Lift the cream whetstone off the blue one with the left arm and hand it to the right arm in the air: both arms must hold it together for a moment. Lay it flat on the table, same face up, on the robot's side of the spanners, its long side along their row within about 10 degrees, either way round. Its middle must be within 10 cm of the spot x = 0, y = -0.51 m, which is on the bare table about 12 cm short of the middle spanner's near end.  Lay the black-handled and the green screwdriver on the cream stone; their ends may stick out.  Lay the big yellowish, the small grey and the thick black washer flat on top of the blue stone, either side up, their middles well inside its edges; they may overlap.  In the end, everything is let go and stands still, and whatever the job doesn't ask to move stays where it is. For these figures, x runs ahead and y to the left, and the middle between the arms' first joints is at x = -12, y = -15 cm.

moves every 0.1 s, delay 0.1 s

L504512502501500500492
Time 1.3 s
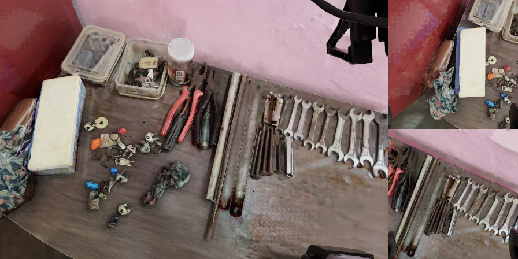C565 R559564314492589545599501515098 L423564299495587549599499513098

L508524504502501500492
L515542507503501501500
L519549511506501502500
L521555516509500502500
L519556521511499503500
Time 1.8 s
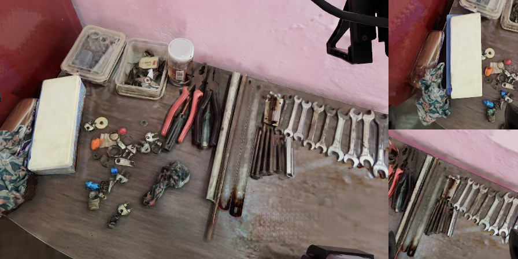C565 R559564314492589545599501515098 L431584298498589546600498508091

L515548523512498503500
L512540525513498503500
L508527523513497502500
L506519521512497502500
L503506517510497501500
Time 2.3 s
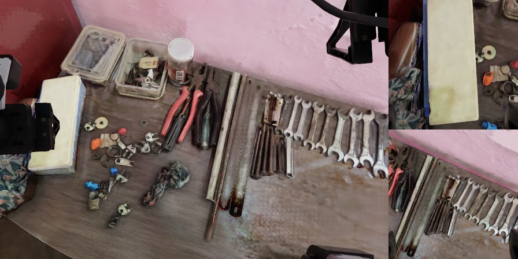C565 R559564314492589545599501515098 L438606302497586551600499506091

L500497513508498501500
L498494508506498501500
L498496504504498501500
L498498501
L499498500
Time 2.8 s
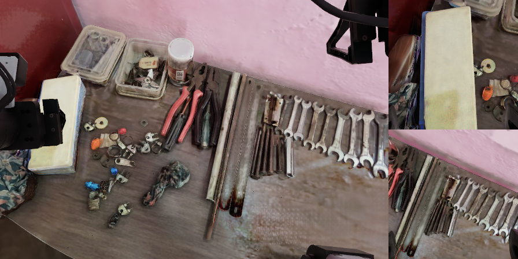C565 R559564314492589545599501515098 L438606305496583556600499508091

hold
hold
hold
hold
hold
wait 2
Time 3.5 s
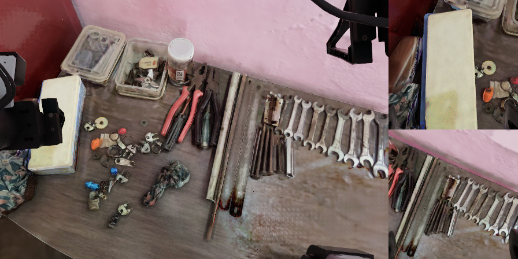C565 R559564314492589545599501515098 L438605305495582557600500509091

hold
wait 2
L500509507
L499517513
L498530522
L498537529
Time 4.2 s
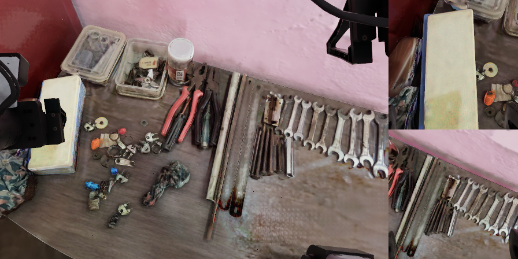C565 R559564314492589545599501515098 L437610308495583556600500509091

L498535531
L497529531
L497520528504501500500
L498516524504501500500
L498512519503501500500
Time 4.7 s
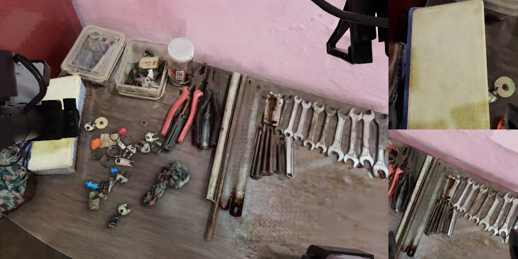C565 R559564314492589545599501515098 L437623317495583555600500509091

L499512515
L499511511
L499510509
L499507505
L499506503
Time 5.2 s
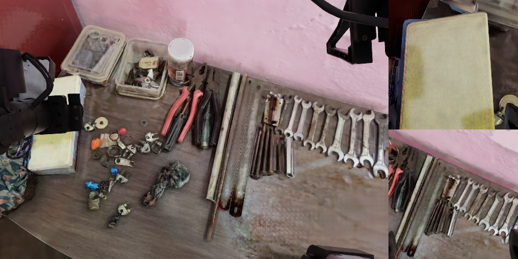C565 R559564314492589545599501515098 L437626321495582557600500509091

L499505501
L499505501
L500506500
L500506499
L499506499
L499506499
L500506499
L500506499
L500506499
L499506499
L499506499
L499509499
L499512498497501499500
L499512498496501499500
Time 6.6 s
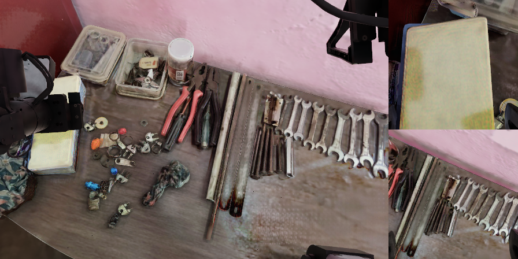C565 R559564314492589545599501515098 L437626321495581558600500509091

L500510499497501499500
L500504500
L501500500499501500500
hold
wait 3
L499501500499500500460
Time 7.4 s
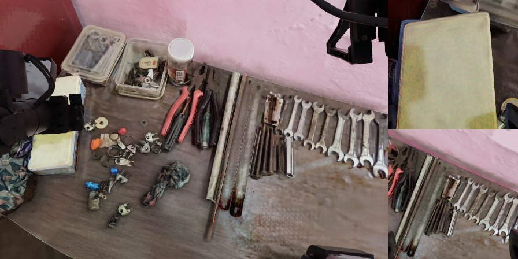C565 R559564314492589545599501515098 L437627321495582557600500509091

L499501500499500500460
L500500500499501500460
L500500500499501499460
L500500500499501499460
hold
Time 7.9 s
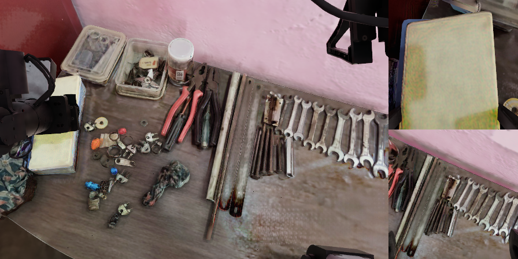C565 R559564314492589545599501515098 L436627321494582557600500509073

hold
L500494506503501500490
L500487511506501500490
L500488511506501500490
L500488511506501500490
L500488511506501500490
L500488511506501500490
L500488511505501500490
L500488511505501500490
L500488510505500500490
L499488510505500500490
L499488510505500500490
L499488510505500500490
L499488510505500500490
L499488510505500500490
L499488510505500500490
L499489510505500501490
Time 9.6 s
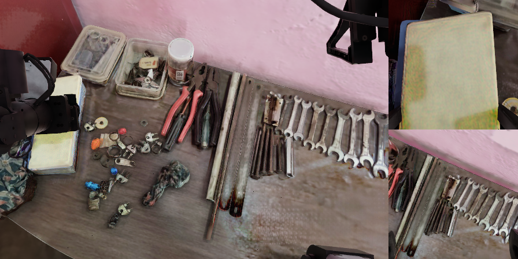C565 R559564314492589545599501515098 L437626322495582558600500508073

L499491508505499501490
L499493507504499501490
L499493506504499500490
L499493506504499500490
L499493506504499500490
L499493506504499501490
L499493506504499501490
L499493506504499501490
L499493506504499500490
L499493506504499500490
L500493506504500500490
L500482505503500500490
L500471503
L501453500501500500490
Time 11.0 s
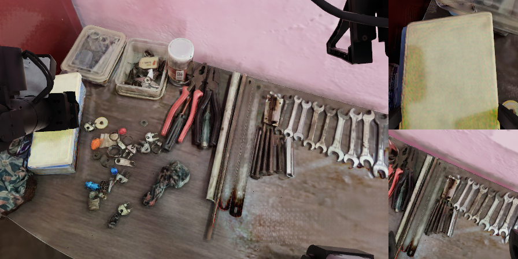C565 R559564314492589545599501515098 L437624322495582557600500508073

L504440495500501500490
L524445485498511500490
L544458473496520500490
R491508498497507500500 L564484462494530500490
R483516496494515499500 L575501458493536500490
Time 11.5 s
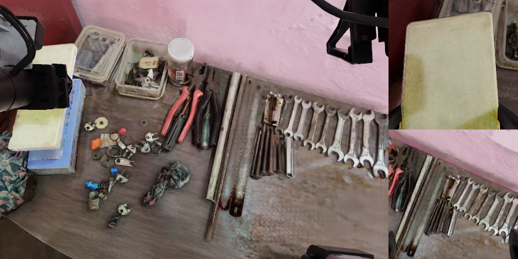C565 R558566313493590544599501513098 L449602319506580560599501488073

R473527494490524500500 L575508460494538500490
R471530493489532500500 L573511462496538501490
R473532493488539500500 L572511462496538501490
R473535494486542501500 L572509463498537501490
R474538493485544502500 L568508465498536500490
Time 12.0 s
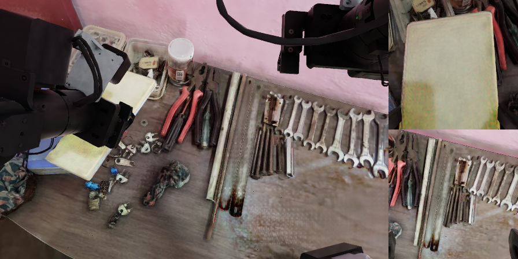C565 R543576311502595531599502487098 L476603307530582549584501445073

R474538490486544503500 L564509467498534500490
R472537488486543504500 L553515474498528500490
R470535487485543505500 L547519479498524500490
R468533487482541510500 L535519487500518498490
R465533486479539515500 L527520493501514497490
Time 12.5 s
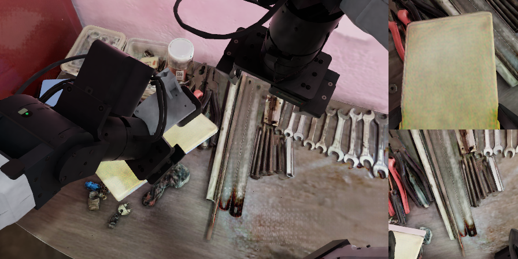C565 R530591309506599509582500443098 L497608297544584532559500419073

R466526486476534521500 L517515496501508497490
R466522486475530525500 L510513496500505498490
R471516488478524525500 L507509495500504498490
R475512489481519523500 L506507495499503498490
R481507491487512516500 L505507495499503499490
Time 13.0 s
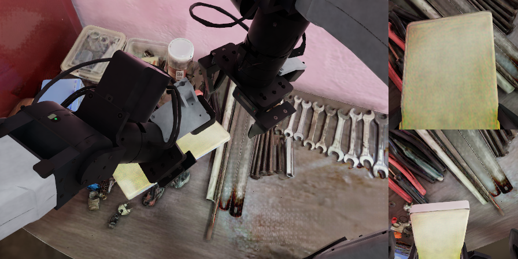C565 R520599305480597487557501418098 L500610297547582532554502416073

R486503494491506510500 L505507494498503499490
R492502496494503505500 L505507494498503499490
R496502496495502502500 L505507494498502499490
R498502496496502501500 L505507494498502499490
R499502497496502500500 L505507494498502499490
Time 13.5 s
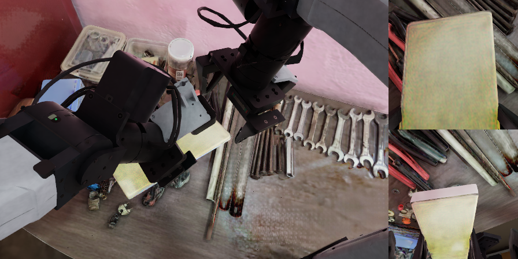C565 R516599305471594484553502415098 L500610297547582532554502416073

R500502497496501500500 L504507494498502499490
R500503497496501500500 L504507495498502499490
R500502497496501500500 L503507495
R500502496497501500500 L503507495
R500502496497501500500 L503507495
R500502496497501500500 L503508495
R500502496496501500500 L503507496
R501502496496501499500 L503507496
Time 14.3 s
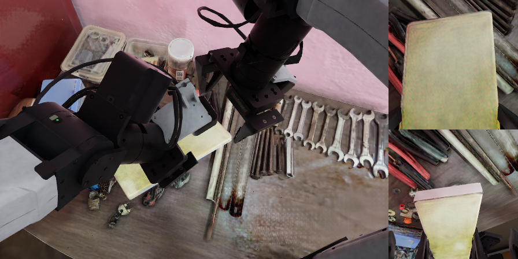C565 R516599305470594484553502415098 L500610297547582532554502416073

R501502496496501499500 L503507495
R501502496497501499500 L503507496
R501502496497500499500 L503506496
R501502496497500499500 L502507496
R501502496497500499500 L503506495
R498511495497500499500 L503506495
R495520494497500499500 L502506495
R493528494497501499500 L502507496
R490529496 L502507496
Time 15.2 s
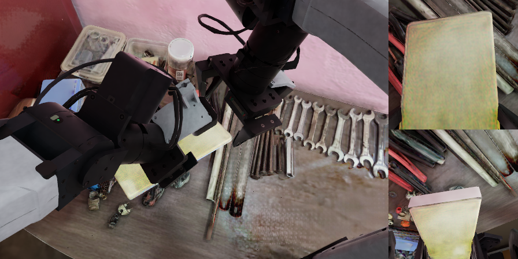C565 R516604303471594482552499414098 L500611297547582531554502416073

R489524498 L502507495
R490520499 L502507496
R491517499 L502506495
R493515499 L502506496
R494512498 L502506496
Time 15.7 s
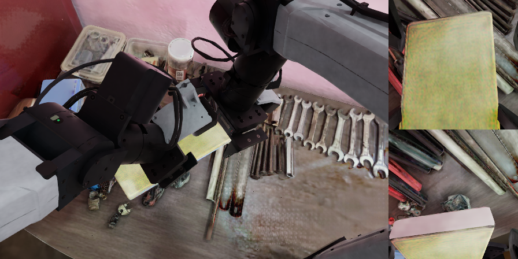C565 R513612302471594482551500414098 L500611297547582531554502416073

R495510498 L502506496
R496507497 L502506496
R497505497 L502506496
R498503497 L502506496
R498503496 L502504497
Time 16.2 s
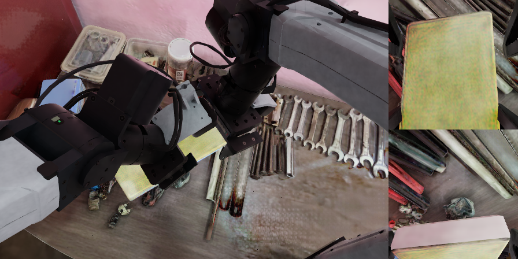C565 R512614303470594484551501414098 L500612296548583530553500415073

R499503496 L502502498
R499503496
R499503495
R499503495
R499503495
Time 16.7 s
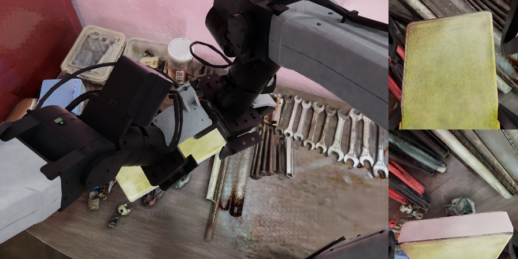C565 R512614303470594484551501414098 L501612296548582530552500415073

R499503495
R499503495
R499503496
R499502497
R500501498
R501501498
R501500498
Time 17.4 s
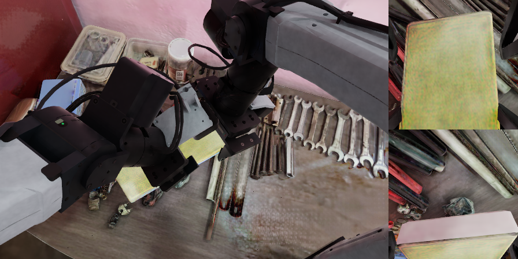C565 R512615302471594482551500414098 L501612296548582530552500415073

R501500498
R501500498
R501500498
R501500498
R501500498
R501500498
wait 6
R500500500500500500460
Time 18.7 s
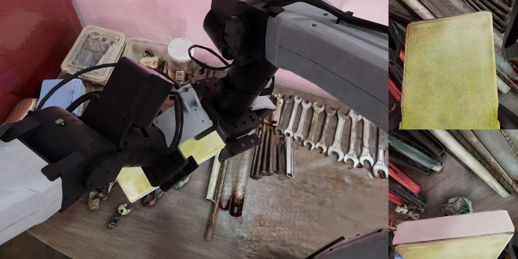C565 R512615302471594482551499414098 L501612296548582530552500415073

R500500500500500500460
R500500500500500500460
R500500500500500500460
R500500500500500500460
R500500500500500500460
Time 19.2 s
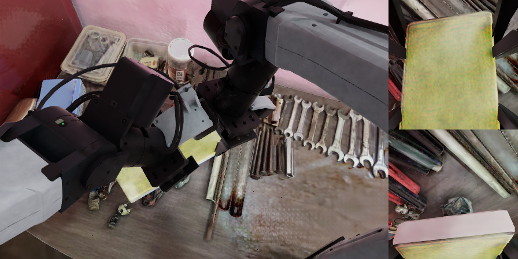C565 R512615302471594482551499414073 L501612296548582530552500415073

hold
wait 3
L499500500500500500522
L499500500500500500522
L499500500500500500520
R496496501 L496504497
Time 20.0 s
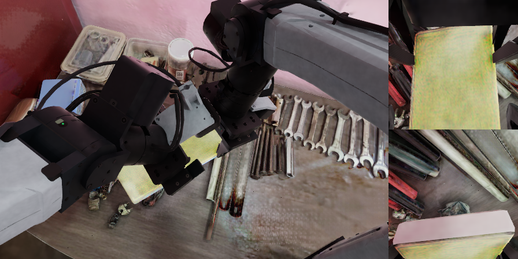C565 R513617302475595481551496414073 L502611297551580532552501415094

R494492501501500504490 L493506494497499503500
R494492501501500505490 L493506494496499503500
R494492501501500505490 L493506494496499503500
R494492501501500505490 L493506494497499504500
R494492501501500504490 L487496490497499504500
R494492501501500504490 L480486487497499504500
R504490498501503506490 L468474488494494507500
R513488494501506508490 L459467492492489510500
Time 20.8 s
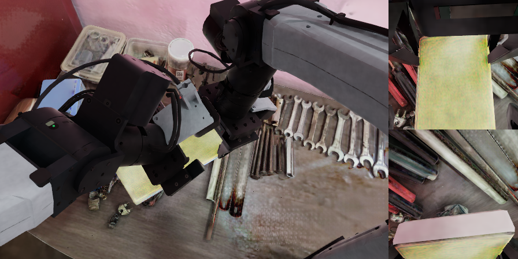C565 R513617302475595481551496414073 L501605296552579533552501415094

R529486487501511509490 L457484507485479516500
R542482485502514510490 L457508516479470521500
R548482484503515510490 L458529523472464524500
R551484482503515509490 L456538526469460525500
R553489478501514507490 L454534526468459523500
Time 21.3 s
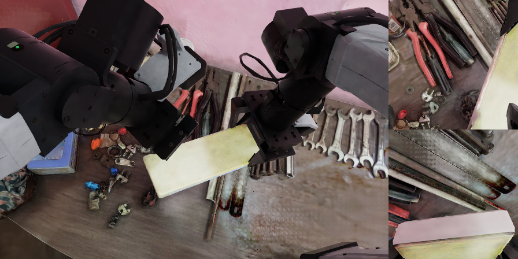C565 R533614297466593489530500405073 L493600308531590532575497434094

R554492476500513506490 L454527525469458521500
R554494475500513505490 L456532520468460518500
R553495475500512505490 L458539514467462517500
R552497470500511504490 L464551499472472514500
R551499467500510504490 L471557486478481512500
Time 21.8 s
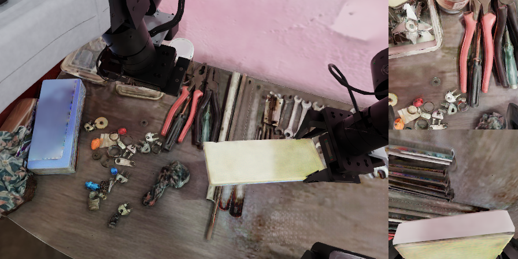C565 R559614290462592500502501400073 L485611328509599514597494476094

R548501460499508503490 L477551476484490510500
R545503456498507503490 L482545480489494508500
R542505454498507503490 L485532486492497508500
R540506453497507504490 L486523488493497507500
R538512454497506505490 L486515488493498507500
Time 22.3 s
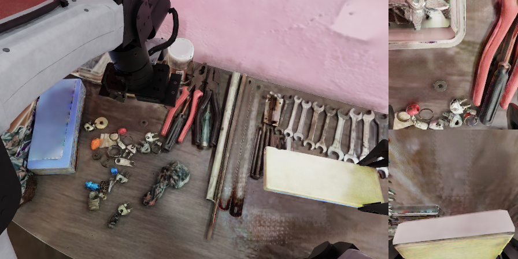C565 R583616276464593511477503403073 L483623325507599507598495482094

R537516457497505505490 L485514485492498508500
R526526470498502504490 L484514483491498508500
R518533481 L484514483490498508500
R507533491500496501490 L484514482490498508500
R497531493499496503490 L484514482490498508500
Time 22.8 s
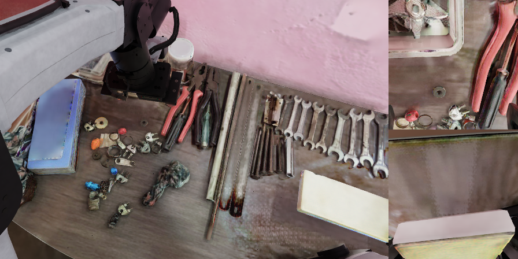C565 R595628266463592513469501405073 L483623326507599509598494483094

R494524494499497503490 L484514482490498508500
R494519494499498503490 L484514482490498508500
R493514494499499503490 L484514482490498508500
R492511494498499504490 L484512482491498508500
R493507494497499503490 L486509484492499506500
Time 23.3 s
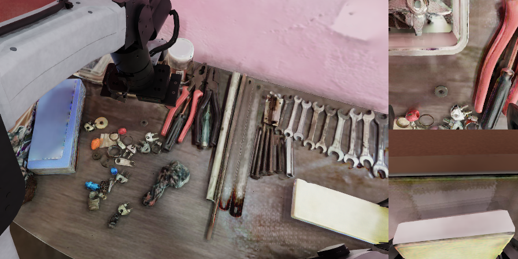C565 R596637266464592514470503405073 L481625325504600505599497484094

R495505493497498502490 L490504488494499504500
R496504492496498502490 L493502492496500503500
R495504491496498502490 L494501493496500503500
R494504491496498502490 L495501493497500502500
R495504491496498502490 L495501493497500502500
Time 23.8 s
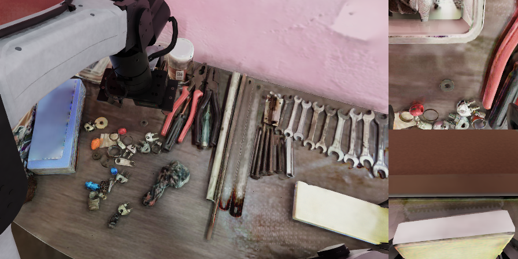C565 R599638266468594513471503404073 L480626323502600503599499484094

R493503492496498503490 L495500494497500502500
R493503492496498503490 L495500494497500502500
R493503492497498503490 L496500494497500502500
R493503492497499503490 L496500494497500502500
R493503492497498503490 L496500494497500502500
R493503492496498503490 L496500494497500502500
R493503492496498503490 L496500494497500502500
R493503492497498503490 L496500495
R493503492497499503490 L497500497
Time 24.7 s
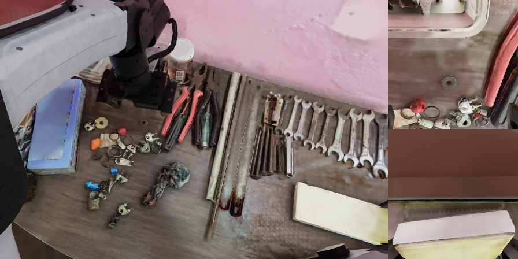C565 R599639266468594513471503404073 L479626322500600501599500484094

R493503492496498503490
R493503492496498503490
R493503492496498503490
R493503492497499503490
R493503492497499503490
R493503492497498503490
R493503492497498503490
R493503492497498503490
R493503492497498503490
R493503492497498503490
R493503493497499503490
R493502494497499503490
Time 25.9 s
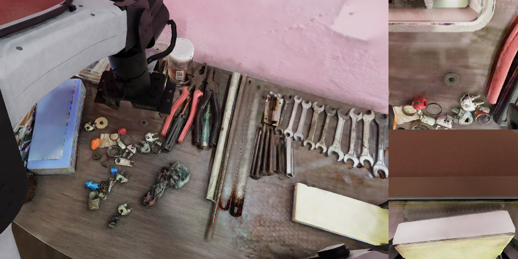C565 R599639265467594512471503404073 L479626322500600500599500484094

R494502496497499502490
R496502497
R497502497
R498501498
R498501498
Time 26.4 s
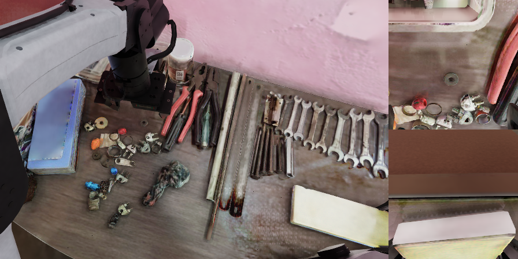C565 R598639264466593511471501404073 L479626322500600500599500484094

R498501498
R498501498
R498501498
R498501498
R498501498
R498501498
R499501499
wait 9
R500501499500500500516 L501500500500500500460
R500500500500500500516 L501500501500500500460
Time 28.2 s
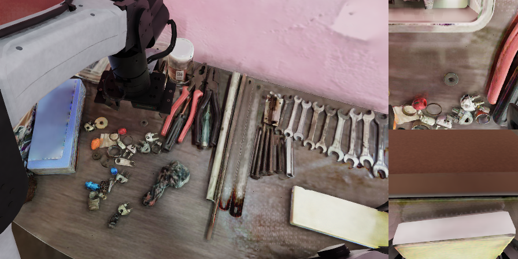C565 R597639264466593511472501404073 L479626322500600500599500484075

R500500500500500500515 L501500500500500500460
R503501503 L500500500500500500474
R504501503 L500500499500500500484
R504501503
R504501503
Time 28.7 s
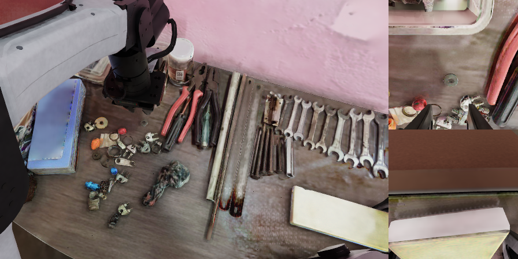C565 R596639263464593509472499404087 L479626322500600500599500484030

R504501503
R504501503
R504501503
R504501503
R504501503
R504501503
R504501503
R504501503
R504501503 L501511501501500499500
R504501503 L501521503
R504501503 L501527503
R504501503 L502528505
R504501503 L502526504
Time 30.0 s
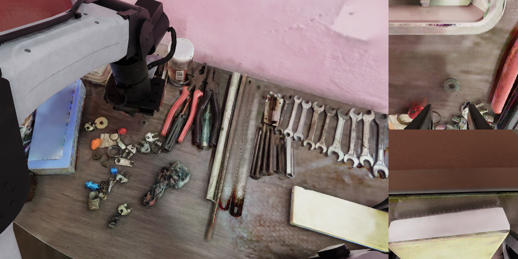C565 R596639263464593509472499404087 L479632321500600500599500484030

R504501503 L502523504
R504501503 L501519503501500499500
R504501503 L501516502500500500500
R504501503 L500514500
R504501503 L500513500
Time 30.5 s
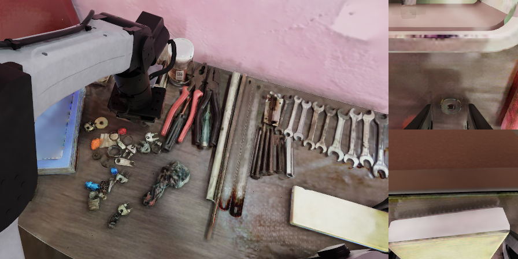C565 R596639263464593509472499404087 L479638321500600500599500484030

R504501503 L500507500
R504501503 L501501503
R504501503 L501501503
R504501503 L501501503
R504501503 L501501503
R504501503 L501501503
R504501503 L501501503
R504501503 L501501502
R504501503
